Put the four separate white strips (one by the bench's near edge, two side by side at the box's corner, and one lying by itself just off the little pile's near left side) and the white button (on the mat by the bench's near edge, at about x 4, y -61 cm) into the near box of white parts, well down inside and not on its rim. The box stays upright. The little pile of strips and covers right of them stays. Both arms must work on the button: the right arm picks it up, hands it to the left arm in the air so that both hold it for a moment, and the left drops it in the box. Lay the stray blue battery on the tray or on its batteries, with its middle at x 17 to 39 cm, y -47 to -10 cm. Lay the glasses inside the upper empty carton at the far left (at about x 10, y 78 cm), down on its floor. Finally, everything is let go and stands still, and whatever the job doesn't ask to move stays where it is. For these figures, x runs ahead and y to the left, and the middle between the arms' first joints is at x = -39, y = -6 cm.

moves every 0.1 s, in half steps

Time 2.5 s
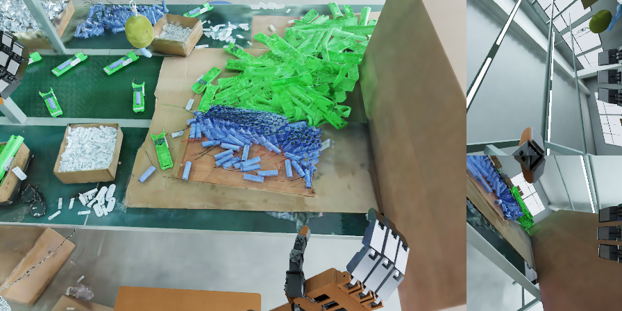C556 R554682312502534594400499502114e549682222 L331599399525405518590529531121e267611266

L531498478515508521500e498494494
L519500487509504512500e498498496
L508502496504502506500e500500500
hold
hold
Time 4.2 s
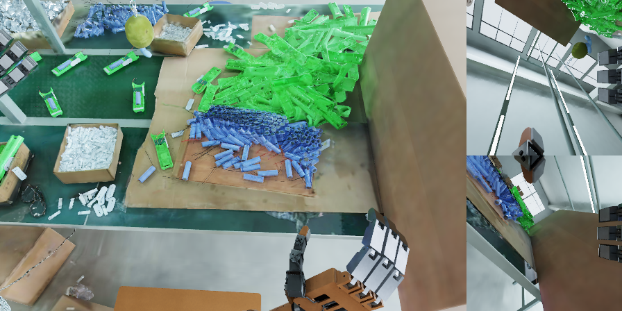C556 R554682312502534594400499502114e549682222 L341605391568428482572559537121e266612265

L525546477528508545500e502504500
L525556473530510549500e502506498
L525566471531510551500e502506498
L523574469531510551500e502508498
L520588465531512555500e502504498
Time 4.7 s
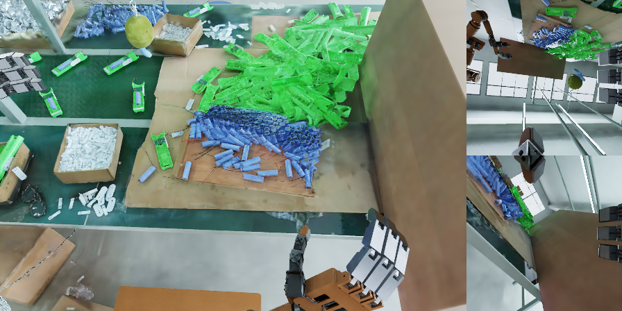C556 R554682312502534594400499502114e549682222 L348621384588472462545574550121e267613264

L514588465531512553500e502502500
L512596463533512556500e502504498
L506600462535512554500e502504498
L498604462535514554500e502504498
L494602462533514554500e500506498
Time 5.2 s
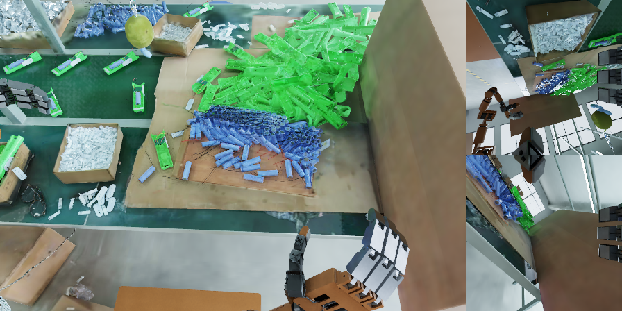C556 R554682312502534594400499502114e549682222 L350651373579539453510569572121e267614264

L490602462533514552500e500504496
L484598463533516550500e502504498
L480596463532516548500e502504498
L478588465532516544500e502504498
L476580467530516541500e502504498
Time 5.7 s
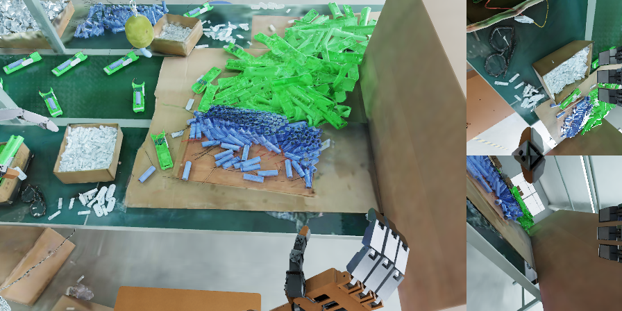C556 R554682312502534594400499502114e549682222 L344676364543583464494542590121e267615263

L476572469528516539500e500504498
L479564473526514535500e500504498
L479554475525514529500e500502500
L481546477523514525500e500502500
L483538479519512523500e500502498
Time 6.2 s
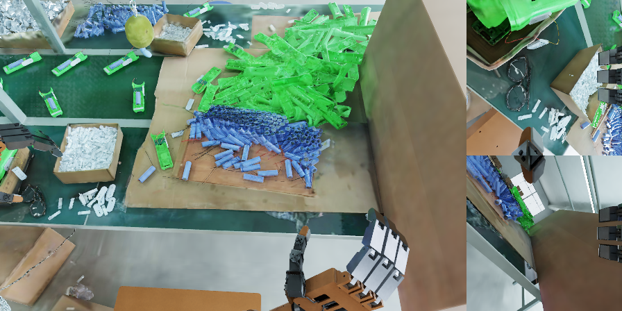C556 R554682312502534594400499502114e549682222 L339692356512598482498518598121e267616263

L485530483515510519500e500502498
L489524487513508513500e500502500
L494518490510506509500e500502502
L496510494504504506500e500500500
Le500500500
